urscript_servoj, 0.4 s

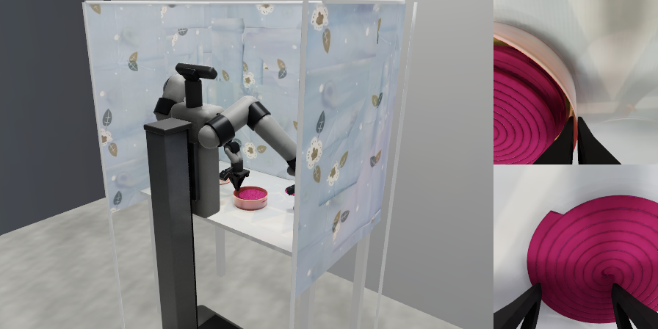R joints -22 49 -36 -96 -47 -17 -73, 437 -235 16, 0 -1 -100, 75 66 -1, 59. L joints -55 46 -82 -104 -52 -28 -56, 329 97 57, 1 -1 -100, 1 100 -1, 3. Camera -1073 -1116 852, 72 60 -34, 64 -77 0
servoj([-0.3866, 0.8555, -0.6346, -1.6681, -0.8126, -0.2925, -1.2705]) # right
rq_move(87) # right
servoj([-0.9554, 0.8080, -1.4379, -1.8118, -0.9073, -0.4957, -0.9773]) # left
rq_move(246) # left

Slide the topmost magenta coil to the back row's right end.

servoj([-0.3825, 0.8785, -0.6864, -1.8040, -0.8046, -0.1980, -1.3136]) # right
rq_move(52) # right
servoj([-0.9543, 0.8061, -1.4391, -1.8154, -0.9072, -0.4943, -0.9769]) # left
rq_move(255) # left
